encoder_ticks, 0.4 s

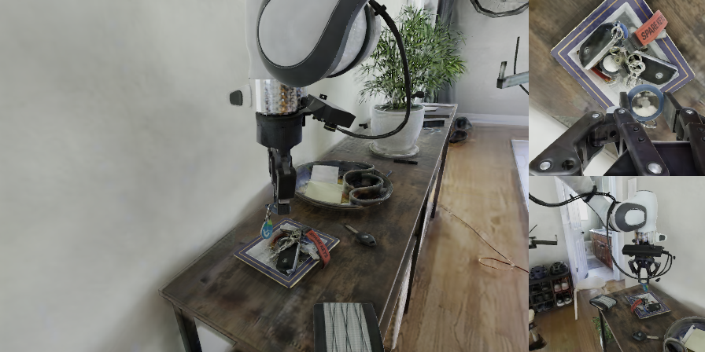R joints 16 24 -13 -110 7 135 -42, 630 46 135, 3 1 -100, -65 76 -1, 36. Camera 384 430 395, 54 -74 -41, -83 -56 -8
2227,2317,1906,801,2130,3584,1570,36

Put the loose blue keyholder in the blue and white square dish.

2234,2377,1902,870,2138,3553,1613,0
